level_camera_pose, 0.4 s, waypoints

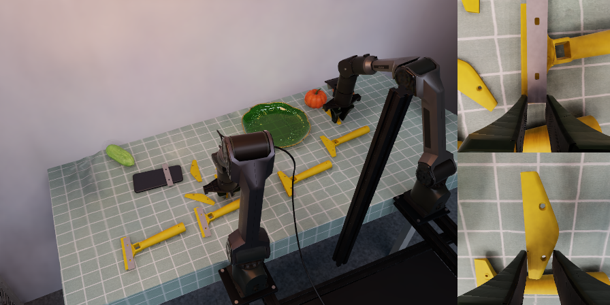R 390 960 1124, 1 100 1, 91 -1 41, 24. L -6 988 800, 1 97 25, 95 -8 29, 17. Camera 1016, 0 71 70, 100 0 0
R598740531501600501591499541024 L499747450501597525595492529017

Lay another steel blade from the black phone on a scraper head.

R598740531501600501591499541020 L499749448502597523596492527012
